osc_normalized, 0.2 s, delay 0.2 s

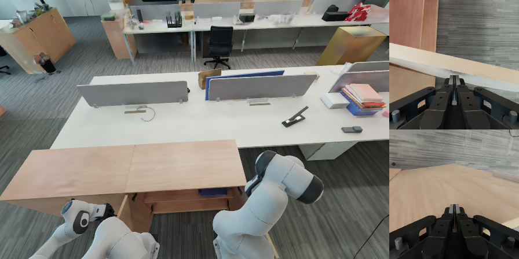R 177 -497 358, -34 10 -94, -94 -10 33, 1. L 175 486 369, -2 -40 -92, -100 -2 3, 1. Camera -45 -65 1558, 62 -2 -78, -5 -100 -2

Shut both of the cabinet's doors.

[-0.014, 0.077, -0.001, 0.023, -0.020, -0.112, 1.00, -0.010, -0.094, 0.001, 0.000, 0.027, 0.093, 1.00]
